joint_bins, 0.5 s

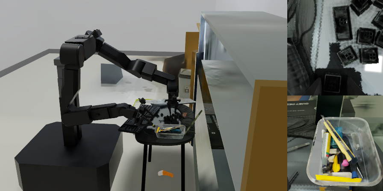R joints 4 4 -1 -104 -4 0 31, 448 -224 88, 94 0 -35, 0 -100 0, 99. L joints 59 -5 -47 25 8 -66 -27, 569 56 14, 5 -44 -90, -99 -11 -1, 26. Camera 562 -1767 802, -10 93 -34, 99 10 0

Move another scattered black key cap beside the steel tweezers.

128 128 128 128 128 128 128 252 132 127 125 125 124 127 136 70
